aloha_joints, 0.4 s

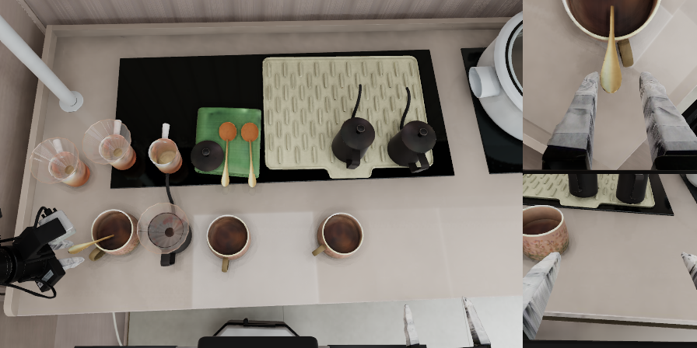R joints 0 2 -2 2 4 -3, 130 -322 136, 98 7 -17, 7 -100 4, 101. L joints 23 86 -53 45 -27 72, 230 348 102, 24 -32 -91, -77 -63 2, 33. Camera 154 -1 853, 30 -1 -95, 0 -100 1
[0.404, 1.502, -0.930, 0.790, -0.470, 1.255, 0.33, -0.003, 0.032, -0.032, 0.040, 0.067, -0.045, 1.00]

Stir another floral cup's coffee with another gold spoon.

[0.244, 1.410, -1.021, 0.795, -0.449, 0.922, 0.34, -0.003, 0.032, -0.032, 0.040, 0.067, -0.045, 1.00]
